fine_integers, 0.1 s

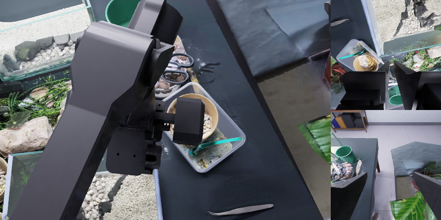R 355 -307 280, 77 0 -64, -1 -100 0, 86. L 310 60 180, 10 -2 -99, 44 90 2, 6. Camera 90 96 718, 40 -15 -91, -35 -94 0
35462,-30654,28037,28406,-109,13396,8600,31021,5975,18031,6859,29562,10,627

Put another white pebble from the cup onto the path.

35460,-30654,28036,28402,-133,13416,8600,30513,7414,18087,6455,29711,144,369
